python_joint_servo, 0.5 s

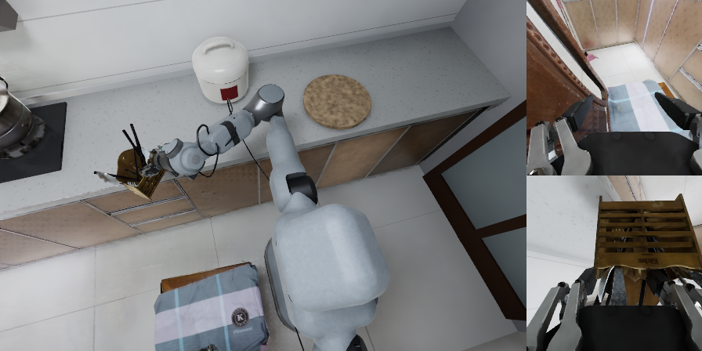R joints -65 1 50 125 -42 23 -83, 477 -479 566, 68 -43 -60, 54 84 0, 72. L joints 87 -44 -22 -136 -52 35 -32, 424 220 323, 81 -10 -58, -15 -99 -3, 100. Camera 147 25 1382, -9 -40 -91, -98 21 0
right.servo_j([-1.135, 0.014, 0.871, 2.181, -0.741, 0.410, -1.448])
right.gripper.move(0.072)
left.servo_j([1.518, -0.763, -0.381, -2.377, -0.907, 0.608, -0.567])
left.gripper.move(0.100)

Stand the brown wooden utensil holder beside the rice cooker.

right.servo_j([-1.965, 0.066, 1.739, 2.032, -0.779, 0.405, -1.528])
right.gripper.move(0.052)
